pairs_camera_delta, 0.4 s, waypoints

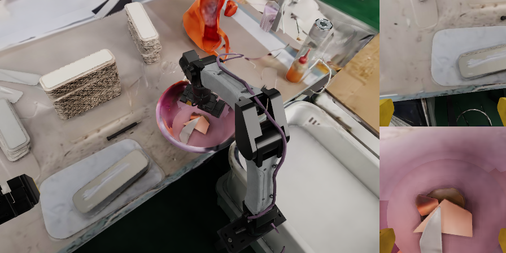R 46 -67 871, 8 34 94, 89 41 -22, 92. L -370 150 474, -26 9 96, 86 -42 27, 94. Camera 811, 4 -50 -86

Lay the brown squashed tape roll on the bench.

R: position x=-6 y=+30 z=+70 rotation rx=+1.3 ry=+1.3 rz=+0.6 grip=+1 | L: position x=+0 y=+0 z=+0
